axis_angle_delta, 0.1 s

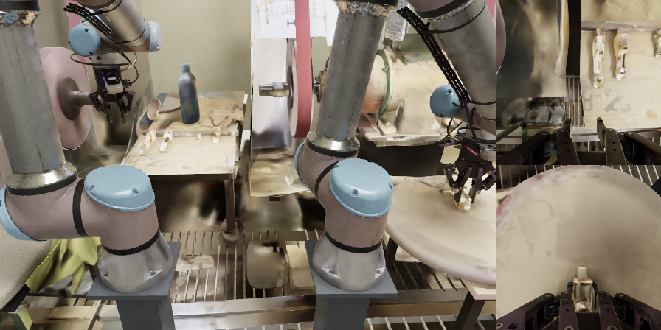R 212 -591 37, -9 2 -100, 20 98 0, 28. L 488 405 160, 1 0 -100, -1 -100 0, 40. Camera -564 -15 565, 88 0 -48, 0 -100 -1

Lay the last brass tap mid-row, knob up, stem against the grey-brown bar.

right position: 0.0 0.0 0.0; rotation: 0.24 -0.10 -0.96 0.1; gripper: 0.0
left position: -3.1 1.7 1.2; rotation: 0.04 0.96 0.28 0.2; gripper: 4.1
